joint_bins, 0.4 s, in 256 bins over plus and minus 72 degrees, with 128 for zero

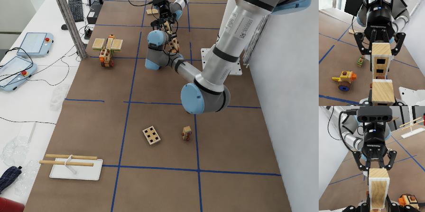R joints 36 -56 83 -6 134 32, 377 -6 242, -19 86 -48, 92 -2 -39, 31. L joints -38 -122 -85 -171 -138 -29, 371 56 230, -24 -80 -55, -92 1 39, 32. Camera 385 1124 1007, 2 -57 -82, -100 -4 0

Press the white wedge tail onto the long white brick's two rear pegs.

128 128 128 128 128 128 0 128 128 128 128 128 128 0
